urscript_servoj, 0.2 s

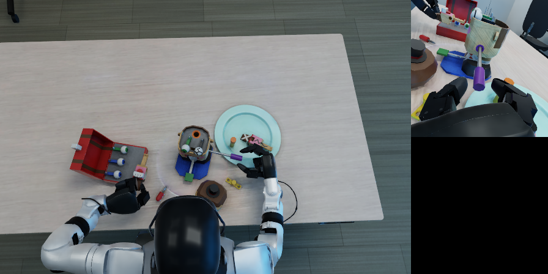R joints -15 -24 -8 32 1 -24 6, 308 -160 80, 30 92 -25, 93 -22 30, 34, tips -10 62 131, -12 103 130, -47 40 57. L joints -21 71 -59 6 96 23 73, 224 180 78, 78 -19 -60, -24 -97 -1, 23, tips 3 69 122, 2 99 128, 45 46 56. Camera 28 -32 1064, 34 -1 -94, -1 -100 1
servoj([-0.2538, -0.4268, -0.1481, 0.5565, 0.0221, -0.4181, 0.1117]) # right
rq_move(166) # right
set_thumb([-0.010, 0.062, 0.131]) # right
set_index([-0.012, 0.103, 0.130]) # right
set_middle([-0.047, 0.040, 0.057]) # right
servoj([-0.3580, 1.2374, -1.0347, 0.1115, 1.6704, 0.4033, 1.2674]) # left
rq_move(194) # left
set_thumb([0.003, 0.069, 0.122]) # left
set_index([0.002, 0.099, 0.128]) # left
set_middle([0.045, 0.046, 0.056]) # left

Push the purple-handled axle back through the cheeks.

servoj([-0.2587, -0.4142, -0.1364, 0.5428, 0.0089, -0.3952, 0.0972]) # right
rq_move(255) # right
set_thumb([-0.009, 0.068, 0.129]) # right
set_index([-0.010, 0.097, 0.128]) # right
servoj([-0.3208, 1.2794, -1.0585, -0.1449, 1.7633, 0.4387, 1.0459]) # left
rq_move(255) # left
